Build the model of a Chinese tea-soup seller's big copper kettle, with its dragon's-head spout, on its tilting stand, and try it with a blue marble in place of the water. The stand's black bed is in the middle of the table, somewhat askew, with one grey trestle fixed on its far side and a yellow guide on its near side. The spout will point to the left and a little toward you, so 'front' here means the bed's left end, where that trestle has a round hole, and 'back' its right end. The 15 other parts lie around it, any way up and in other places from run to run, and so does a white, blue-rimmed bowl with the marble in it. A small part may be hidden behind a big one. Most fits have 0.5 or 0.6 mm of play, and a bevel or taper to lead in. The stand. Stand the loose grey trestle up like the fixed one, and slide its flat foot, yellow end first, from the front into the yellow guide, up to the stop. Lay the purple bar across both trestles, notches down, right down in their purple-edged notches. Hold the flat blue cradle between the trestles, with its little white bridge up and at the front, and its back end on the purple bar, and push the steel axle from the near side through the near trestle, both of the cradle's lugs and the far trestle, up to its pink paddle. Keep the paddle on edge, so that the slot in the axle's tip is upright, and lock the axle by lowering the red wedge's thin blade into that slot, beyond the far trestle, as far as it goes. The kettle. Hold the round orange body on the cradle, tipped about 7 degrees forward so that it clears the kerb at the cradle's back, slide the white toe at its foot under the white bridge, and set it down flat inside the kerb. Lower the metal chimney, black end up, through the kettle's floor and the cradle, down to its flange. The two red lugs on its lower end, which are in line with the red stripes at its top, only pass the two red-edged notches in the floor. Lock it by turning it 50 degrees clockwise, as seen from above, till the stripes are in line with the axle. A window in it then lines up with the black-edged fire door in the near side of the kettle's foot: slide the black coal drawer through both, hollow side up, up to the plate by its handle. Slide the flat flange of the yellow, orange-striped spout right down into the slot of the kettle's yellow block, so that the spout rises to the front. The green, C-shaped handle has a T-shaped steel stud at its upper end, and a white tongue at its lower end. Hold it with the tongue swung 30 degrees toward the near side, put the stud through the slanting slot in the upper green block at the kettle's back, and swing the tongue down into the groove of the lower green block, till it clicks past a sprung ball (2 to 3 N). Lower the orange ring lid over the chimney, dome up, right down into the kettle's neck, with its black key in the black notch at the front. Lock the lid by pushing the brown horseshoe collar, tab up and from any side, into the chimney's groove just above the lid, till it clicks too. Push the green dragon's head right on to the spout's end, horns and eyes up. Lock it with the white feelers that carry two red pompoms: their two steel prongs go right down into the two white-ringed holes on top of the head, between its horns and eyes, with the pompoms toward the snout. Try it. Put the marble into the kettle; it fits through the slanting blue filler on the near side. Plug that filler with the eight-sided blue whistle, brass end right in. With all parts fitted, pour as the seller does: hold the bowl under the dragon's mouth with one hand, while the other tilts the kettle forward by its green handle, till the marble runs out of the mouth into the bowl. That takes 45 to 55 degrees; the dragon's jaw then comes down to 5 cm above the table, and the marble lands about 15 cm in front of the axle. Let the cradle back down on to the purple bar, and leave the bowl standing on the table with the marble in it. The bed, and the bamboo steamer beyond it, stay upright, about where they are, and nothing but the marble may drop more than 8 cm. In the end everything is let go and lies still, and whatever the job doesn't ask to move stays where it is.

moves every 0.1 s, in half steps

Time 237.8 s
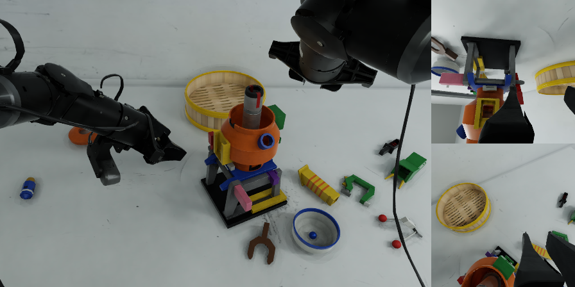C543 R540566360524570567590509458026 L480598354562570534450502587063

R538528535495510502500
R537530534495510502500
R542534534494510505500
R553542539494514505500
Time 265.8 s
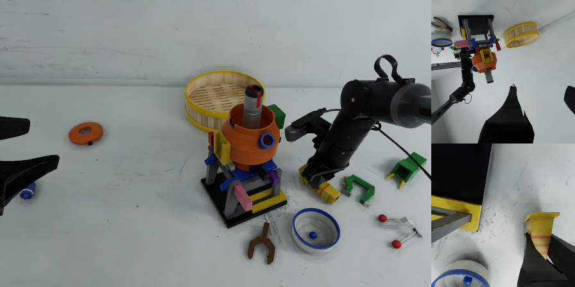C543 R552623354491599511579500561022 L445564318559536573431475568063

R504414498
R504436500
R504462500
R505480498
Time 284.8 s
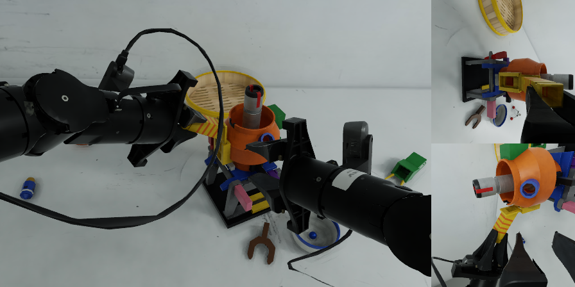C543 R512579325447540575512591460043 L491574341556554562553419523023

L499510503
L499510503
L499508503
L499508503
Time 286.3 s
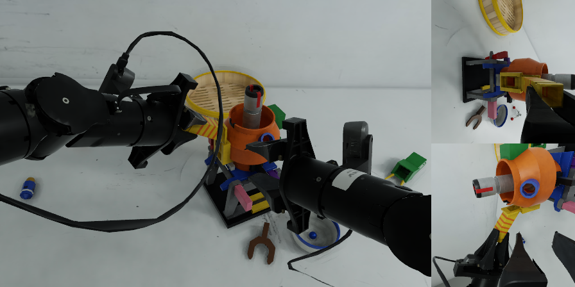C543 R512579325447540575512591460043 L491575341556554563553418523023

L502534499
L500540500
L500540500
L502542499
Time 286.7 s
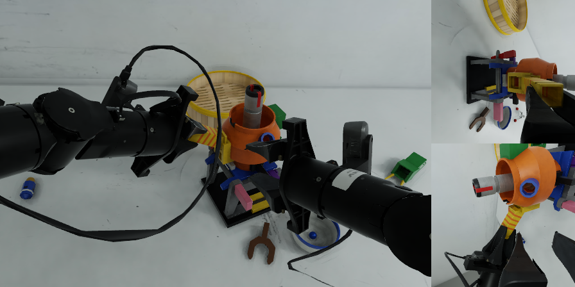C543 R512579325447540575512591460043 L491581341556555562553419524023

L501522497
L501514497
L501512497
L501510497
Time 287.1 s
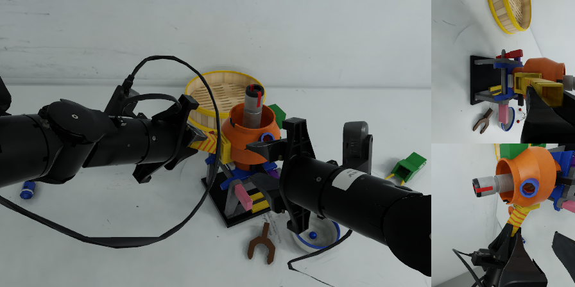C543 R512579325447540575512591460043 L491583341556555562553419524023

L502508495499502498500
L502506495
L502506495
L502506495
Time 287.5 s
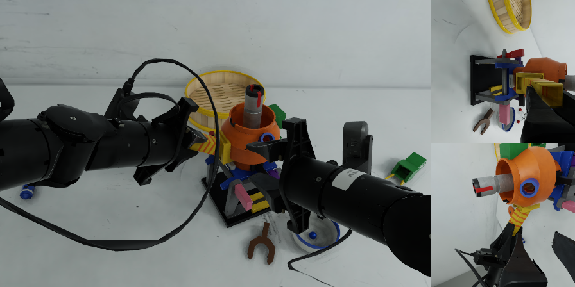C543 R512579325447540575512591460043 L491584341556554562553418524023

L500506496
L500506496
L500504496
L502504495
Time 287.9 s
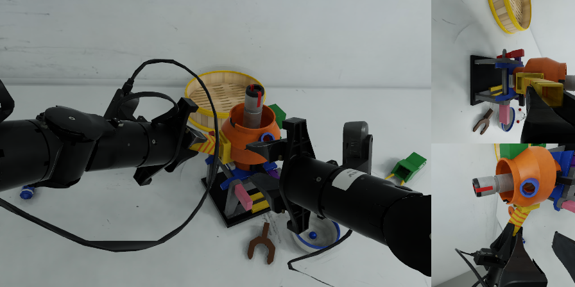C543 R512579325447540575512591460043 L491584341556554562552418524023

L502506495
L501504497
L501504497
L501504497
L501504497
L501504497
L501504497
L501504497
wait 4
R503498492498494490500 L499504498501500502521
R509496485497486479500 L499504498501500502521
R507498481496478471500 L500498500500500500511
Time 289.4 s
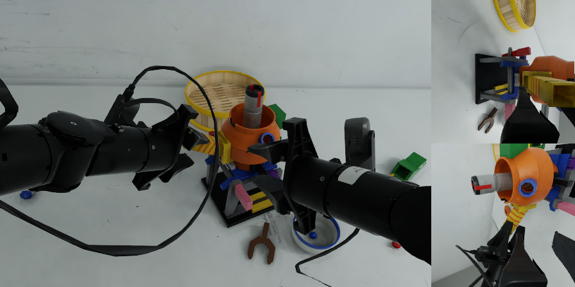C543 R513579324447545572520589460043 L491587340556556561554420524042

R505500482494472468500 L503486503
R506502484494472463487 L495480494
R511504486493472461487 L485472487
R524506491494474459493 L475464479
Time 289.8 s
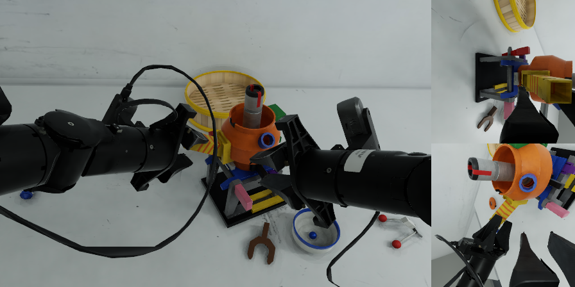C543 R515579322446558561544581462031 L490586339556556561554419525043

R530506493494472459500 L469460470
R534506493495472460500 L465460467
R538506496496472458500 L465460467
R545508502496472458500 L470464483514504511500
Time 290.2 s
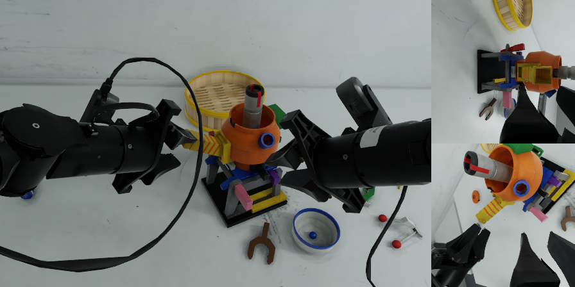C543 R520578321451569553563571467030 L486581334557556561553419525043

R551510505493472457500 L477466497523510522500
R557512509493472455500 L477470508529512531500
R560512510493472455500 L475472513533512533500
R563510513493472457500 L475466518537512534500
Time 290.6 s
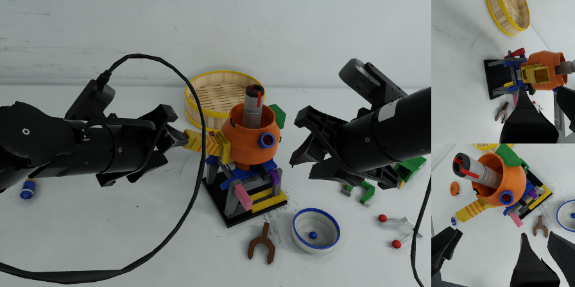C543 R530578323462581545584550479030 L482580334552558563569428510043

R566510518492472458500 L477462522539514533500
R568508524492470459500 L479460521539514533500
R569508526492468459500 L481460520540514535500
R568510533494464463500 L481458522542514534500
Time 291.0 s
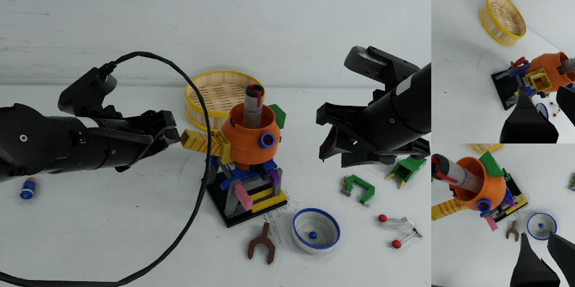C543 R540578326473588538594533490030 L479578335547557567580440494043

R568512537493462466500 L483458521542514534500
R564518543492460468500 L484458518541516532500
R563520546493458470500 L486458517540516535500
R561528551495456474500 L489460514540516535500
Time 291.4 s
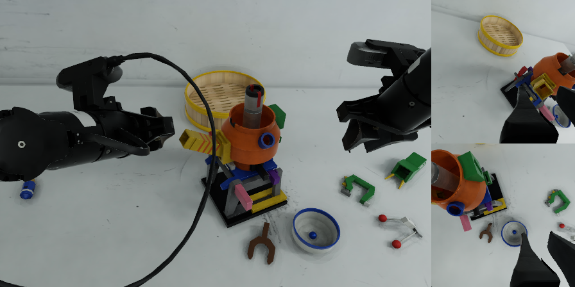C543 R551579334483593532598515510030 L477574338544552573588460476043

R560532554495456476500 L489460514539516533500
R539526537495468485500 L493466510529510520500
R536532536496470486500 L494466507527510521500
R541540541496466486500 L494466507528512522500
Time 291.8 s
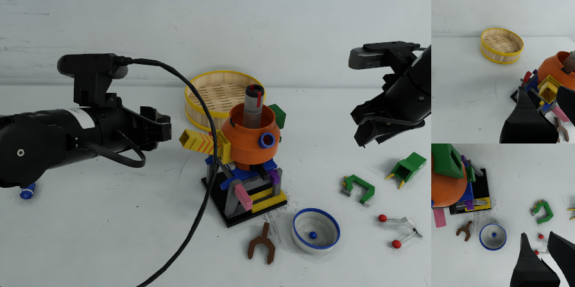C543 R561583342487595527595504531030 L475572340541548577591481463043

R535538537495470489500 L496466506527510521500
R536546536496470491500 L496466506527510521500
R539554537494470492500 L498464505529510520500
R539556537496470491500 L498464505526510519500
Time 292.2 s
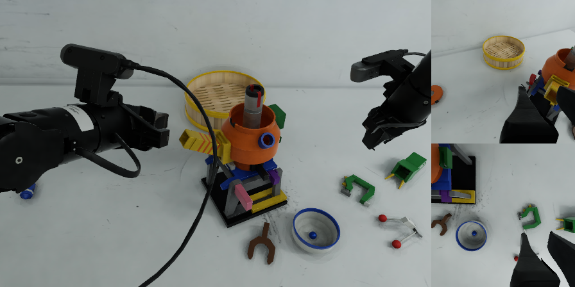C543 R568590348489597523588499547030 L475570341541545580590497456043

R536564536495472494500 L500464504526512519500
R535570533495472494500 L502464504526512519500
R535576534498472495500 L502462504529512520500
R522554525498480496500 L503466503524508513500
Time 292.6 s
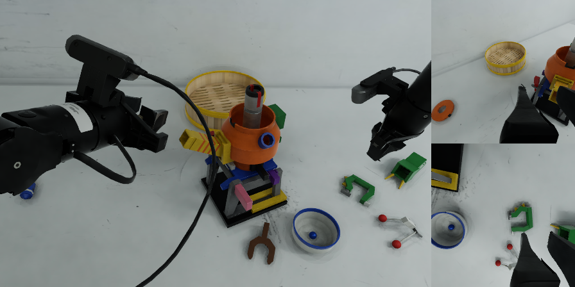C543 R575601352491598517580497560030 L475568341541542581586513450043

R520556519497484497500 L503468501521508512500
R517556514497486499500 L503468501521508512500
R518560511497486499500 L503470501521508512500
R517558508495488498500 L503470501520508511500
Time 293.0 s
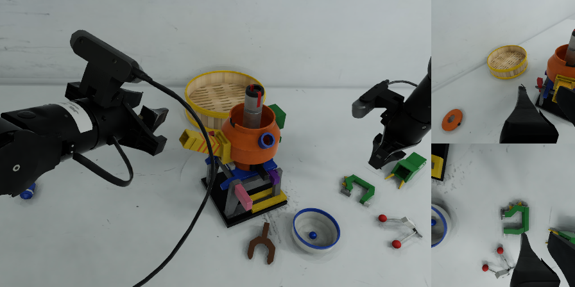C543 R579609354491598515575496567030 L475566342541539582582524448043

R511552506496490500500 L503470501519506509500
R505538502496494500500 L502472499515504504500
R501524502 L504468498521508512500
R498516501 L506462499529512520500
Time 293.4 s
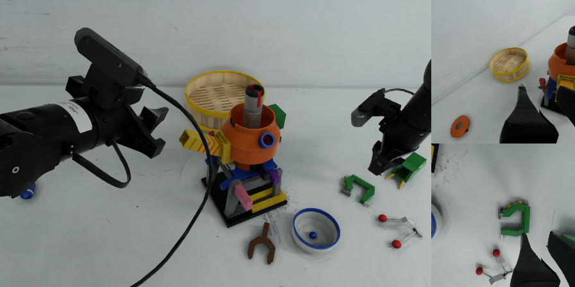C543 R580613354492599513572497569030 L475565342542537583577533446043

R498514501 L508460498533516524500
R498514501 L512458497534516526500
R498514501 L509462496529514520500
R498510501 L511466495526514519500
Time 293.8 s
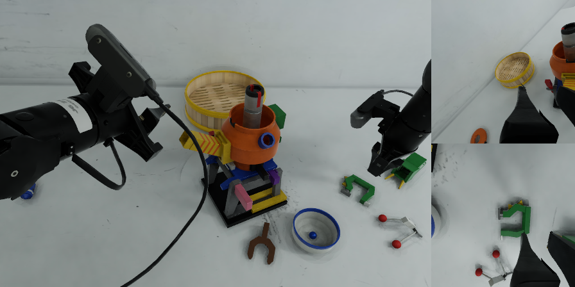C543 R580614354492599513572497569030 L477562342544532584566552446043

R497506499 L512466492526514519500
R497504499 L512466492526514519500
L510470493520510511500
L506474495514506502500
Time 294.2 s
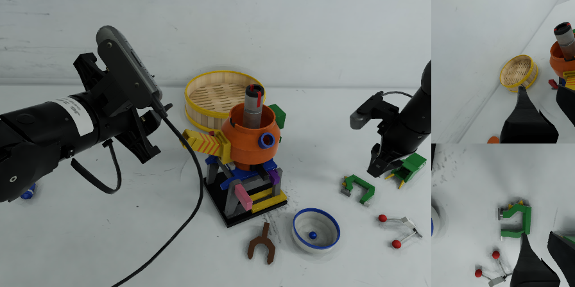C543 R580614354492599513572497569030 L478561341546529584556563447043

L503476497507504497500
L503478497507502497500
L501478497506502495500
L499476498506500495500
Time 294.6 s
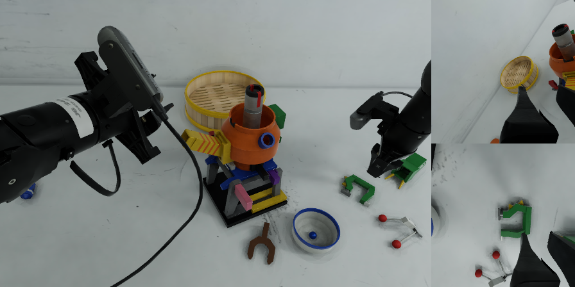C543 R580614354492599513572497569030 L478560341547528584555565447043

L499480498504500494500
L500488500
L500494500
L499496503
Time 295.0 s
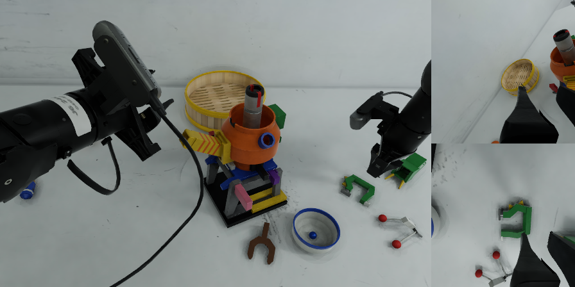C543 R580614354491599513572497569030 L479558341548526584557564448043

hold
hold
hold
hold
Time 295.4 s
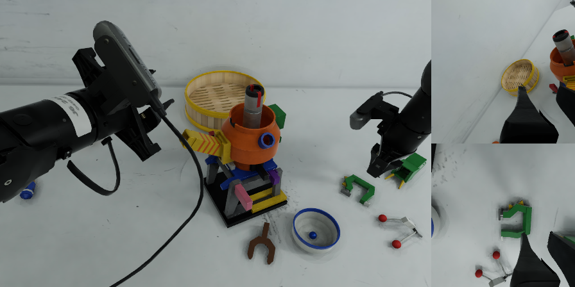C543 R580614354491599513572497569030 L479558341548526584556564448043

hold
L505492498511506510500
L511488495521512521500
L516484493528516531500
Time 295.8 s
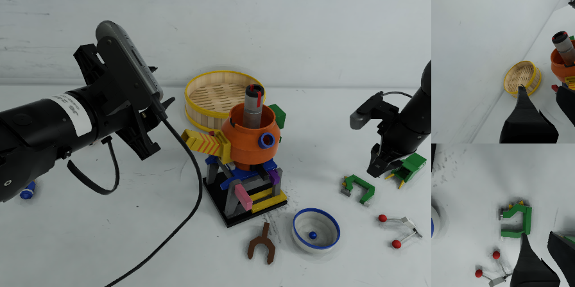C543 R580614354491599513572497569030 L480557341549524584551570450043

L517486490532518536500
L519488489532520536500
L520488486532520536500
L521492484532522536500
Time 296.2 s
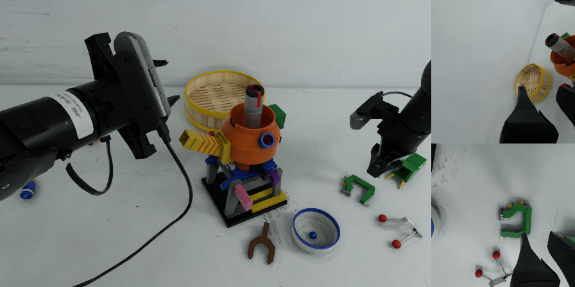C543 R580614354491599513572497569030 L483554339554519582530586460043

L521494484532520536500
L523496483531520534500
L522498481529520535500
L524502480529520535500
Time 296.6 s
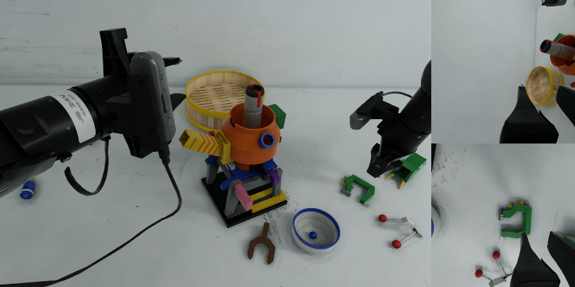C543 R580614354491599513572497569030 L486552337560516579512595472043

L523504478529522535500
L525504478531522534500
L525506478531522534500
L525508478531522534500
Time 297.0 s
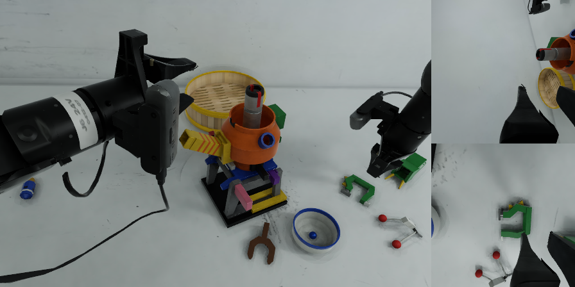C543 R580614354491599513572497569030 L490551334567514573491599489043

L525512478531522534500
L525514478531522534500
L525518478531522534500
L525520478528522533500
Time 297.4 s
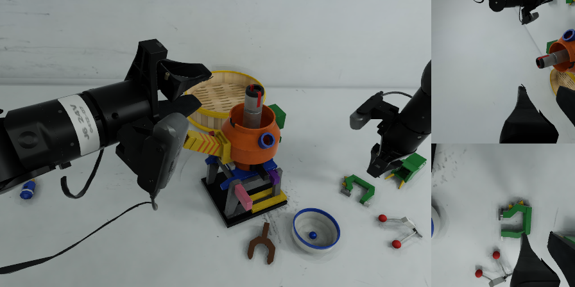C543 R580614354491599513572497569030 L494551330574513566472595513043

L525524478528524533500
L528526479528524533500
L528526480531524534500
L526526486530524532500
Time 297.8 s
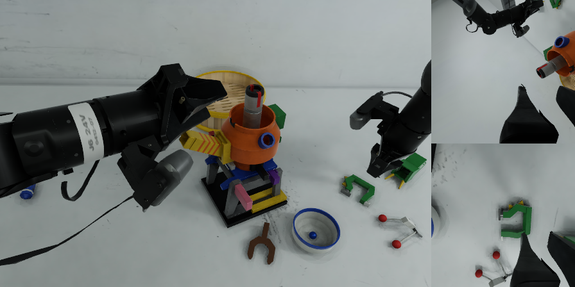C543 R580614354491599513572497569030 L498553326579516559460587530043

L525524488529522529500
L518520492521518521500
L515518500515512518500
L515516504514510516500
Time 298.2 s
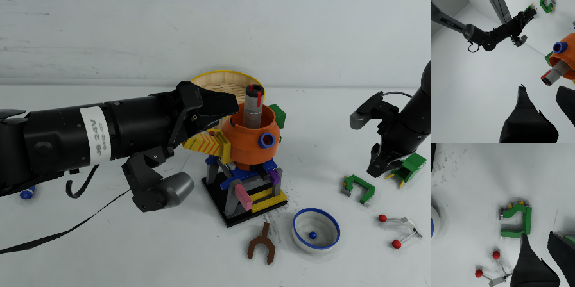C543 R580614354491599513572497569030 L501556324584519551454575547043

L515516509513510514500
L516518510513510514500
L516518510511510515500
L510514508507506510500
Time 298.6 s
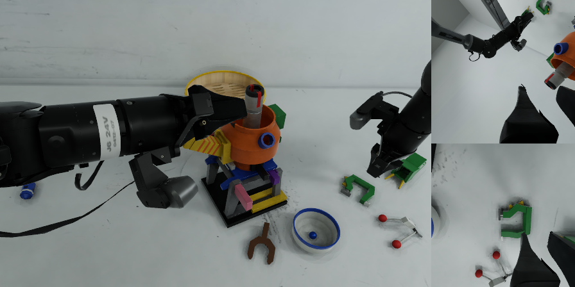C543 R580614354491599513572497569030 L504557324585521548452570554043

L505510506505502506500
L502508505
L501508506
L501508506
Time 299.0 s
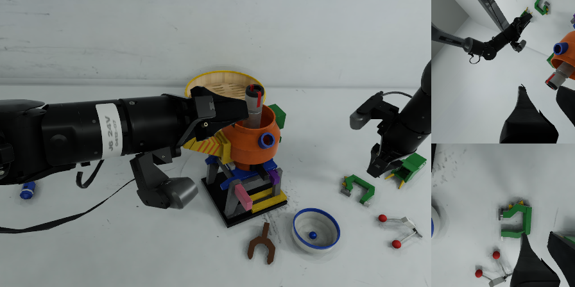C543 R580614354491599513572497569030 L504557324586522547452567556043

L501508506
L500506504
L500504504
L500502504
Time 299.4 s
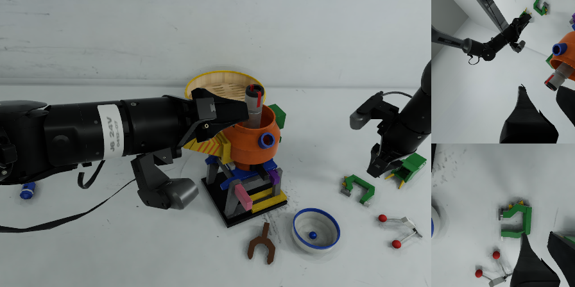C543 R580614354491599513572497569030 L504558325585523547451567556043

L499502503
hold
hold
hold
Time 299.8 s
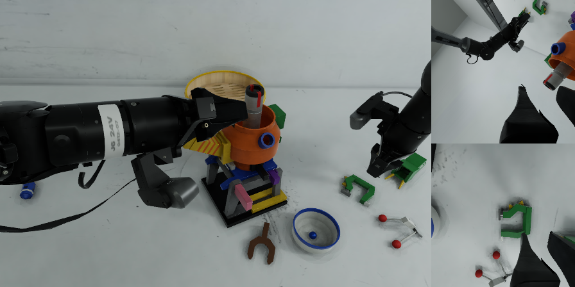C543 R580614354491599513572497569030 L504558325585523548451567556043

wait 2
R497522503
R496538506
R494546507
R496532506
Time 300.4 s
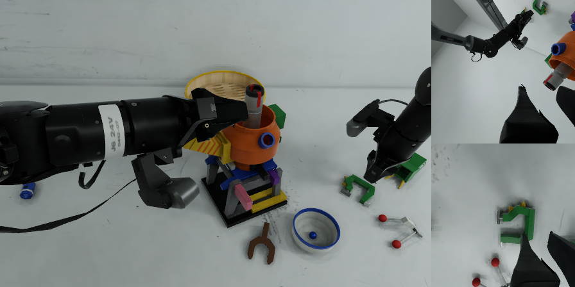C543 R580620354491599512573498569030 L504558325585523548451567556043

R494524507
R494522507
R494522505
R495522504
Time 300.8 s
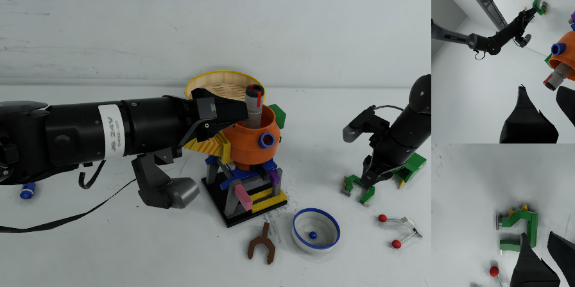C543 R580624355492599513573498568030 L504558325585523548451567556043

R495520504
R495512502
R495512502
R495514504
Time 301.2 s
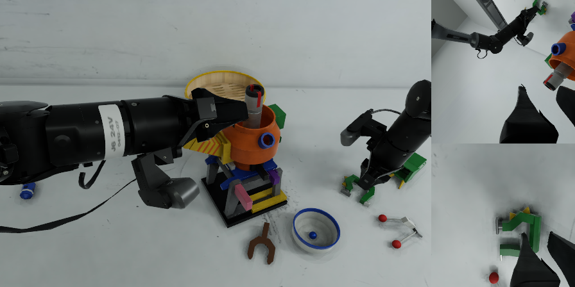C543 R580626356492599513573498568030 L504558325585523547451567556043

R495514504
R495510502
R496506502
R496502502
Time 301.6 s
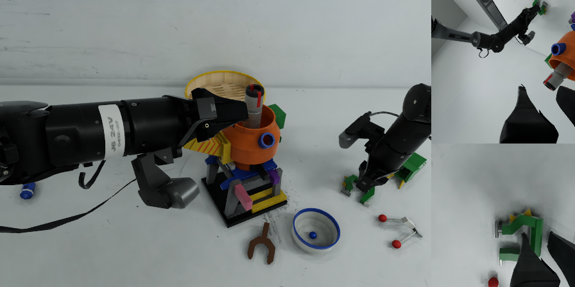C543 R579628356491599513573498569030 L504558325585523547451567556043

hold
hold
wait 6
R500500500500500500475
R500500500500500500475
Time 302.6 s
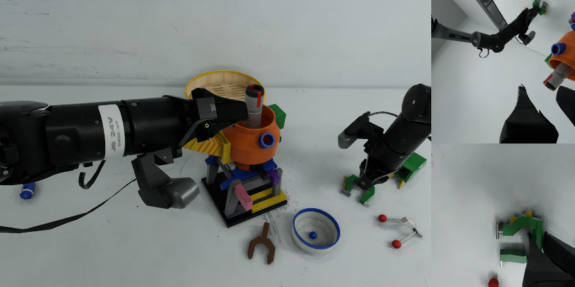C543 R579628356491599513573497569015 L504558325585523547451567556043

R500500500500500500490
R500500500500500500493
R500500500500500500493
R500500500500500500493
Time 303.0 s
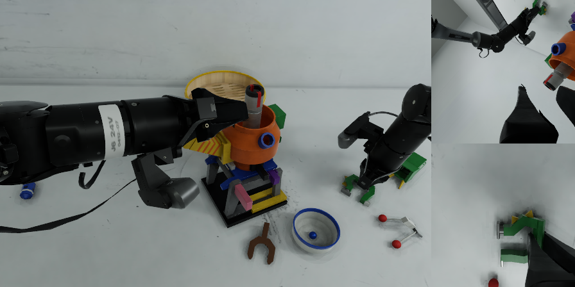C543 R579628356491599513573497569013 L504558325585523547451567556043

R501476497
R503452497
R503432497
R504412498
R504430500
